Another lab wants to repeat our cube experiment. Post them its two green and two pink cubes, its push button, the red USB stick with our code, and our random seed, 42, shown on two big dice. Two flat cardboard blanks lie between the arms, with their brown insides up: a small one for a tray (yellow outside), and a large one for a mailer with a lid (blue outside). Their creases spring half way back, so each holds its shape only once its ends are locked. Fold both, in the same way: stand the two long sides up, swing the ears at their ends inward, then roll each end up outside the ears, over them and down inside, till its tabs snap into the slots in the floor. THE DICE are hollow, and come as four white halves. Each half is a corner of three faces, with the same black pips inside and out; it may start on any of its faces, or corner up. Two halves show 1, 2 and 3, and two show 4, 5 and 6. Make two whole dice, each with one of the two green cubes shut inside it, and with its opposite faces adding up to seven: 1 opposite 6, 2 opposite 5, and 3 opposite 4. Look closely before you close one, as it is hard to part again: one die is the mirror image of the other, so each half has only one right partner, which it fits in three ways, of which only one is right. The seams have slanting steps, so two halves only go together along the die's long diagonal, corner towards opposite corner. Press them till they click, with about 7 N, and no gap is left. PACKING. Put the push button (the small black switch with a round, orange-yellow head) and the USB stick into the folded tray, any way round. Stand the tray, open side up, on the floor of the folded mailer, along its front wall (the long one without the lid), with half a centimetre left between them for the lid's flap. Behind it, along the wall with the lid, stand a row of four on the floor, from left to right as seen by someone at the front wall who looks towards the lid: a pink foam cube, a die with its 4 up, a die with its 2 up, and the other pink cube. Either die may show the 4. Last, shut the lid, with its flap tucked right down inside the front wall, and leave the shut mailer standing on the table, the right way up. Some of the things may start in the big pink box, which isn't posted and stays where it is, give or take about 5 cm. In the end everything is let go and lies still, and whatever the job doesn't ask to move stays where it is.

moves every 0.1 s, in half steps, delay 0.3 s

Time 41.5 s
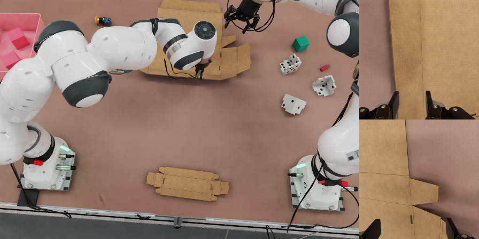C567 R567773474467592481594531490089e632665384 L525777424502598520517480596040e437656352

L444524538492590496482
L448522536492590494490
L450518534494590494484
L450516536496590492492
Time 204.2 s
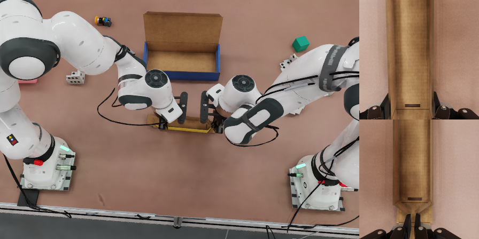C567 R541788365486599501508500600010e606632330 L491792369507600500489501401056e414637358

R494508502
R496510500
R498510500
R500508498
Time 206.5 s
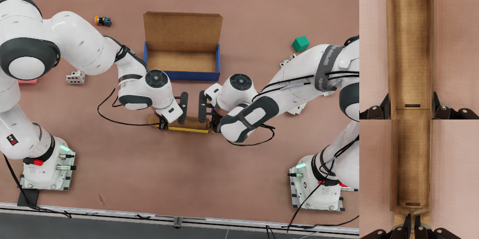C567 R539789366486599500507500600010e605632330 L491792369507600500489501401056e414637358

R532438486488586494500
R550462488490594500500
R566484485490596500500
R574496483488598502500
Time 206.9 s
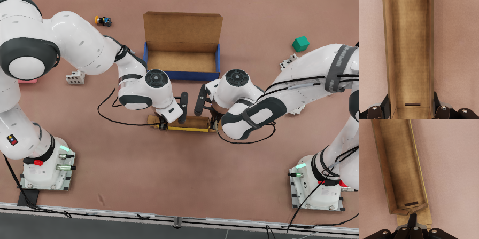C567 R539783366490600500533503594000e609630327 L491792369507600500489501401056e414637358

R570496481490600504500
R566494481490600506500
R564492481490602506500
R556498484490594506500
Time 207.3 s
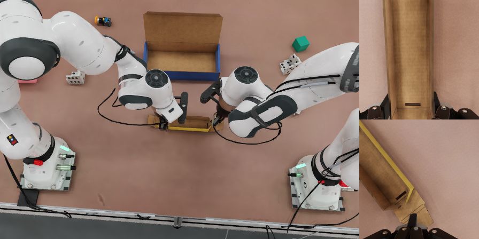C567 R546780365490599500573508568000e615628325 L491792369507600500489501401056e414637358

R550506486490588508500
R534536488490576510500
R520566486490566510500
R508562486494542506500e416530515
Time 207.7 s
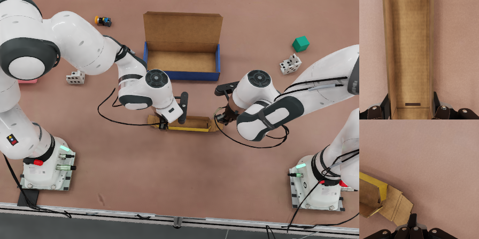C567 R552781364488599501595511530000e618627324 L491792369507600500489501401056e414637358

R504558490498526500500e422528517
R500548498498514496500
R496534506498506496500
R494520508
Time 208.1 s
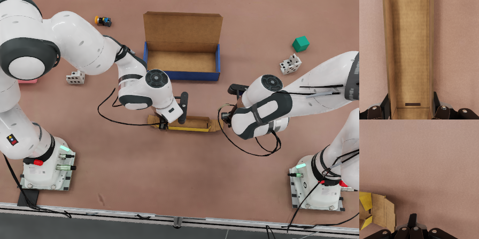C567 R556784363481598501598519496000e616627323 L491792369507600500489501401056e414637358

R494510508
R494506506
R496506502
R496506502
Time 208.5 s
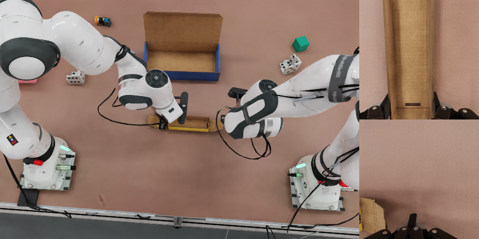C567 R557789362483598502598517490000e609630324 L491792369507600500489501401056e414637358

R498506502
R500506500
R500504500
hold
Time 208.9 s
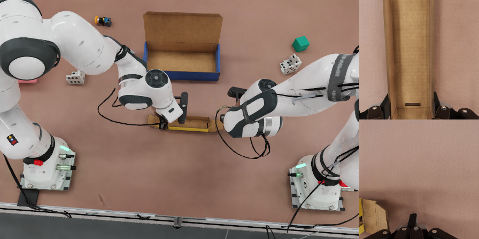C567 R556790363482598501598518490000e608630325 L491792369507600500489501401056e414637358

hold
hold
hold
R476504500
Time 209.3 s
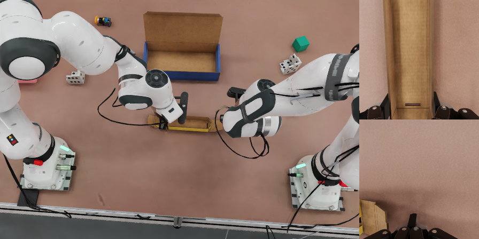C567 R556790363483599501598517490000e607630325 L491792369507600500489501401056e414638358

R450508500
R432508501
R426508501
R436504499500500492500
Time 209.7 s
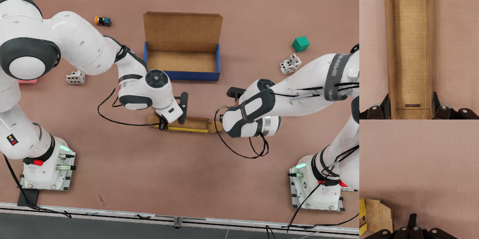C567 R556790363483598501598517490000e607630325 L491792369507600500489500401056e414638358

R448498500498502488500
R458490500498504490500
R464484498498504494500
R466482498500504500500
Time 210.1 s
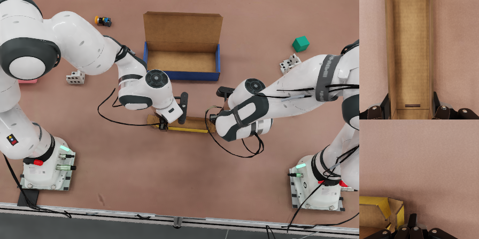C567 R545790364483599501598517492000e603632326 L491792369507600500489500401056e414638358

R466482498500502506500
R482476498500502510514
R494472496500502516510
R506474496502502518524
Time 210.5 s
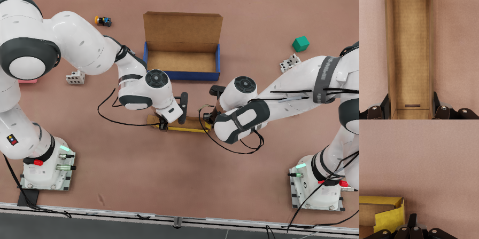C567 R540789364485599501598515492000e602633324 L491792369507600500489500401056e414638358

R512472496502500520513
R512472496502500516514
R506472498502498512500
R498470500502500508500
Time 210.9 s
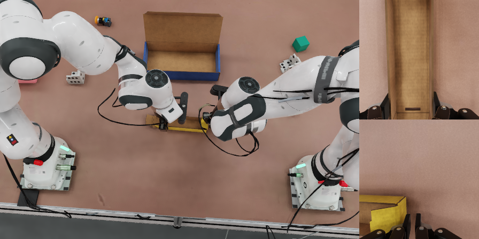C567 R539788364479598502597521491018e602633325 L491792369506600500489500401056e414638358

R496472498500500506500
R496474496
R496474496
R498478496
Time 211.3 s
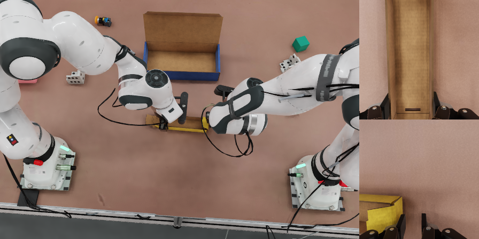C567 R541788364475597502596525491026e603633326 L491792369507600500489500401056e414638358

R502484494
R508492492
R512500492
R510504494
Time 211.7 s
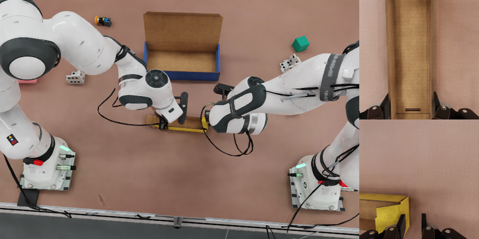C567 R539786365473596503596527491026e604632326 L491792369507600500489500401056e414638358

R506506496
R500504498
hold
hold
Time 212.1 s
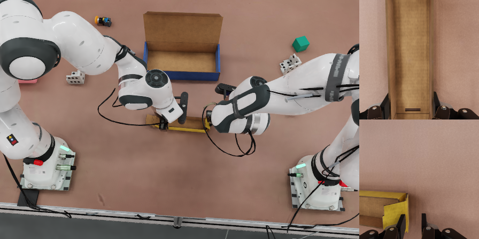C567 R540784364473596502596528492026e606631325 L491792369507600500489500401056e414638358

hold
hold
hold
hold
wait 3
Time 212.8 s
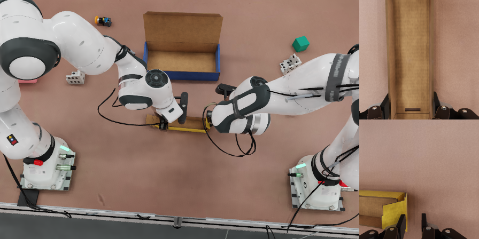C567 R540785364473596502596527491026e606631325 L491792369507600500489500401056e414638358

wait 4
R490506506502500500507
R484512508502500500507
R476516508502500500507
R472522508
R472524510
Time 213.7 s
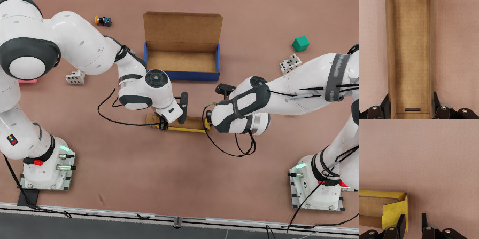C567 R540784364472596502596528491029e606631325 L491792369507600500489500401056e414638358

R472526510
R474524510
R474520508
R478516506
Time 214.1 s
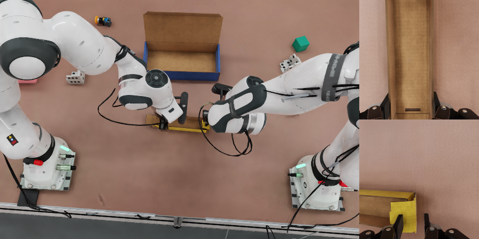C567 R536784364471596502595529491033e605631325 L491792369507600500489500401056e414638358

R480512506
R488510506502500492492
R492508508502500488492
R498512506500500480490
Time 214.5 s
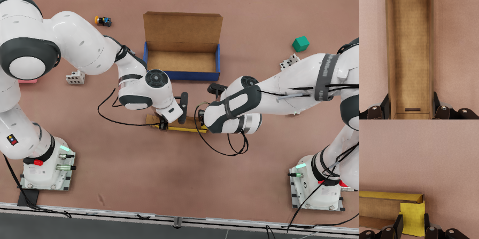C567 R532785364471596502595529491033e602633326 L491792369507600500489500401056e414638358

R504514504500500474500
R508520504500500468495
R508524504500500464500
R508528506500500468500
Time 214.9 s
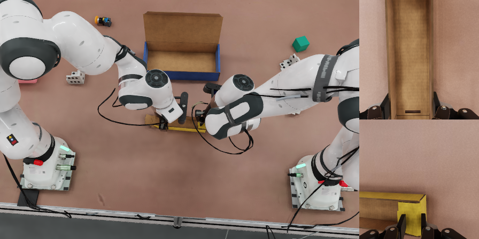C567 R530786365478597501597522491024e601633325 L491792369507600500489500401056e414638358

R508532510502500474500
R508534514502500480500
R506530514504500486500
R506524514504500490500
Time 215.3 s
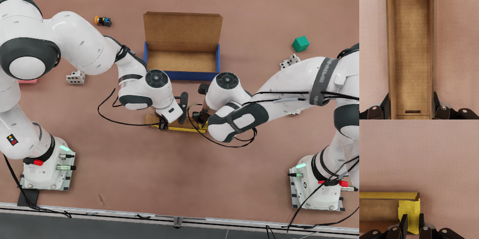C567 R532786363493600499599507490020e599634322 L491792369507600500489500401056e414638358

R506520514504498492500
R506514512502498494500
R506512512
R506510512
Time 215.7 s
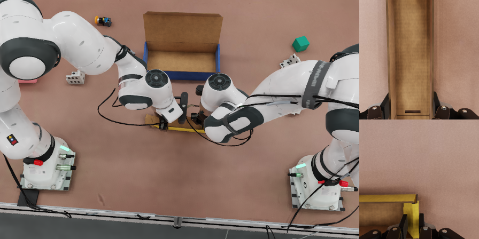C567 R532789363498600499599502490020e596635321 L491792369507600500489500401056e414638358

R504510512
R502508508
R500506506
hold
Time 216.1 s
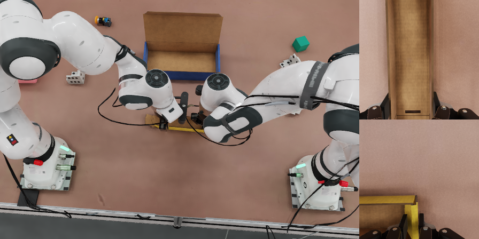C567 R532789364499600499600500490020e595636321 L492792369507600500489500401056e414638358

hold
hold
R500496498
R500496498
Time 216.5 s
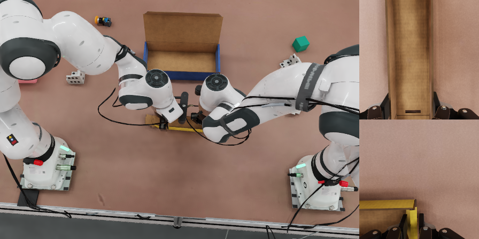C567 R533791365501600500600499490020e593637321 L492792369507600500489500401056e414638358

R500496498
R500496498
R500496498
R500496498
R500496498
R500496498
R500496498
R500496498
R500496498
R500496498
R500496498
R500496498500500502480
R500496498500500502480
R502498498500500502482
R502498498500500500490
R502498498500500500490
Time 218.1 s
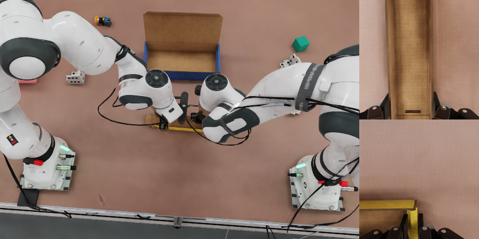C567 R532791365501600500600499491018e593637321 L492792369507600500489500401056e414638358

R502498498500500500490
hold
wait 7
R502504500 L502498500500500500519
R502508500 L504498502500500500519
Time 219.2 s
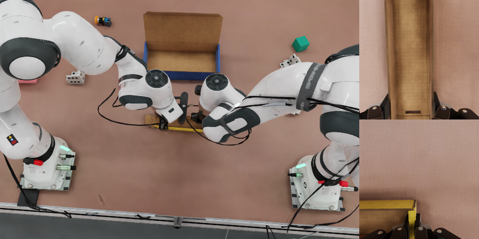C567 R532790365500600500600500491010e594637321 L491792369507600500489500401056e414638358

R502508500 L494474502500500500519
R500506500 L486454502500500502507
R498506500 L480440504
R496504502 L464444508502500506500
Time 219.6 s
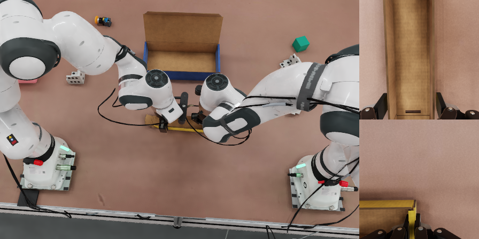C567 R533790365501600499600499491010e594637321 L491792369507600500489500401072e414637358

R496504502 L454456510502500508500
R496504502 L450472508502500508500
R496504502 L456482506502500506500
R496504502 L464486504
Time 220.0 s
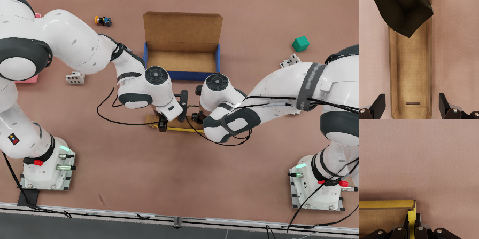C567 R533791365501600499600499491010e594637321 L491788369506600499490499400075e411635356

R496504502 L468488504500502504500
R496504502 L472486506500502504500
R498504502 L472484506500502506500
R498504502 L474484508
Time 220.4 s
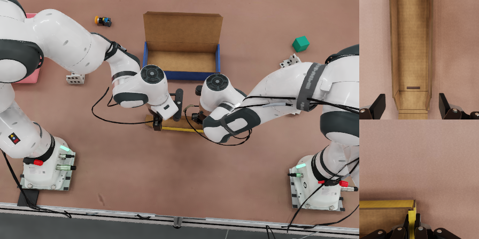C567 R533791365501600500600499491010e594637321 L485786369503600500491500400075e407633353

R498504502 L482484506
R500504502 L488484506
R500504502 L490484504
R500504502 L492486504
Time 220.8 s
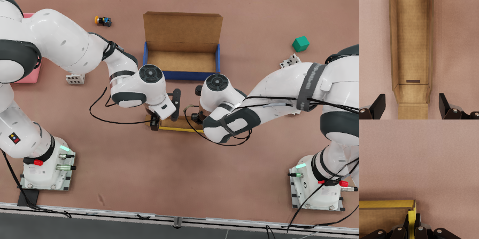C567 R533791365500600500600500491010e594637321 L482786370501600500491500400075e406632353

R500504502 L492486504
R500504502 L492486504
R498504502 L494486504
L496490504
L498494502
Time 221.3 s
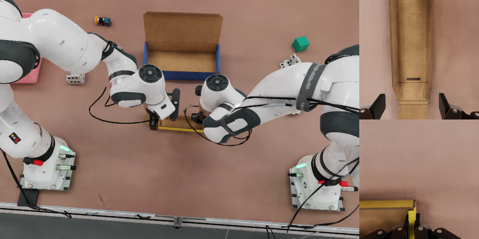C567 R533791365500600500600500491010e594637321 L481785370500600499491500400075e405632352

hold
hold
hold
hold
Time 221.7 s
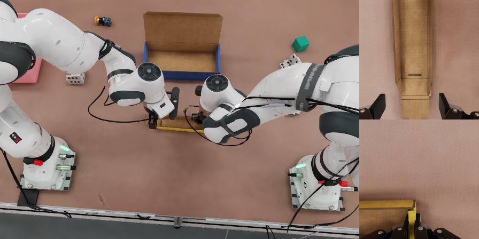C567 R533791365501600500600499491010e594637321 L480783370500600500490500400075e404631351

hold
hold
hold
hold
hold
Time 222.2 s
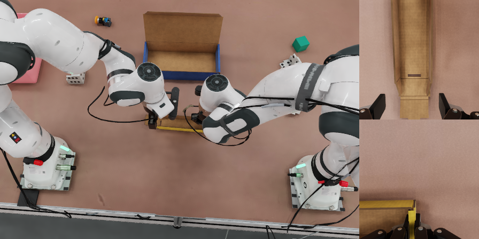C567 R533791365500600500600500491010e593637321 L480783370500600500490500400075e404631351

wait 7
L502520500
L502534500
L502536500
L502540504
L504538506
L506534506
L508530504
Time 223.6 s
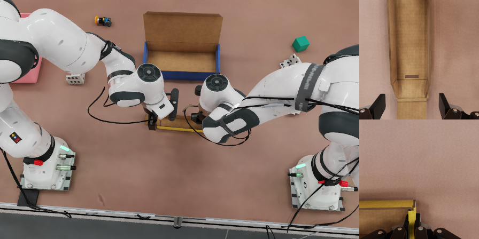C567 R532791365500600500600500491010e593637321 L480785370500600499490499400075e405632353

L510524504
L512516506
L512510506
L512502506504498498479
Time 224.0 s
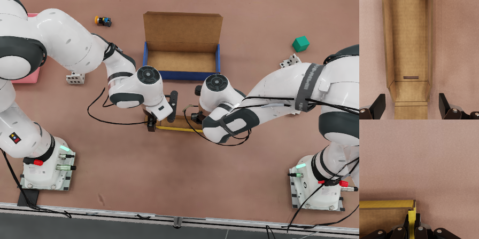C567 R532791365500600500600500491010e593637321 L479790370499600498490498401075e408634356

L510498506506498498479
L510496506506498498460
L508494506504500500472
L508490506504500500460
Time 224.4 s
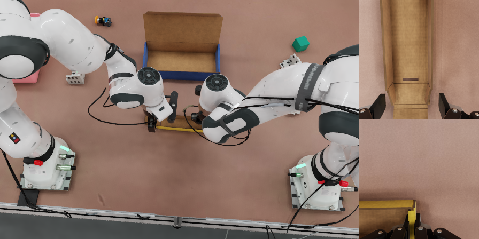C567 R532791365500600500600500491010e593637321 L479791370500600498490498401067e409634356

L508488506504500500470
L506488506504500500478
L506490506504500500493
L504490504
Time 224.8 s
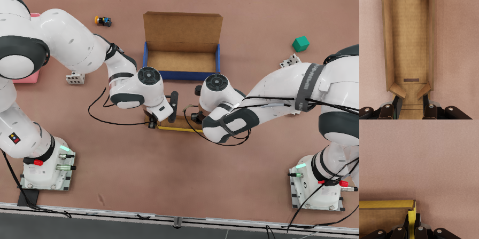C567 R532791365500600500600500491010e593637321 L479791370500600498490498400025e409634356

L504490504
L504490504
L504490504
L502490504
L500492502
L498494502
